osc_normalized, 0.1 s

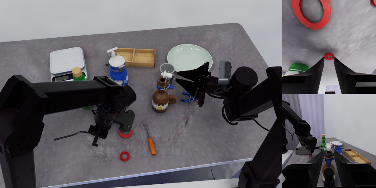R 334 -154 191, 36 93 7, 93 -36 0, 29. L 265 133 27, 12 35 -93, -95 31 -1, 26. Camera -117 14 717, 60 -6 -80, -10 -100 0

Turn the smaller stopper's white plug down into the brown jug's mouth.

[0.000, 0.000, 0.000, 0.000, 0.000, 0.000, 0.32, -0.001, 0.002, 0.003, 0.000, 0.000, 0.000, 0.57]
